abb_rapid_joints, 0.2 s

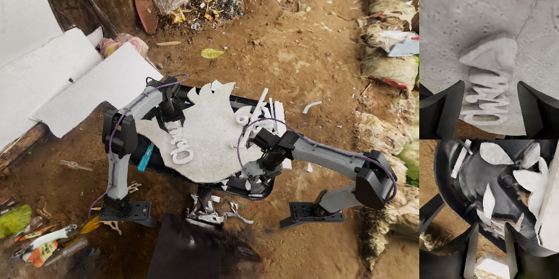R joints 50 86 58 -57 -20 -68, 142 -190 80, -22 27 -94, 87 48 -6, 34. L joints -23 129 110 -69 0 -46, 378 214 64, 3 -1 -100, 40 -92 2, 69. Camera -150 19 961, 46 3 -89, 1 -100 -2
T_ROB_R: MoveAbsJ [49.7,86.2,57.9,-57.4,-19.9,-67.8], vmax, fine, tool0;
T_ROB_R: g_MoveTo 33.8;
T_ROB_L: MoveAbsJ [-22.5,128.6,109.5,-69.0,0.0,-46.0], vmax, fine, tool0;
T_ROB_L: g_MoveTo 69.2;

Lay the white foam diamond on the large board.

T_ROB_R: MoveAbsJ [48.8,84.2,55.9,-57.2,-21.7,-69.1], vmax, fine, tool0;
T_ROB_R: g_MoveTo 33.2;
T_ROB_L: MoveAbsJ [-23.9,126.2,114.8,-76.2,0.0,-45.6], vmax, fine, tool0;
T_ROB_L: g_MoveTo 69.9;
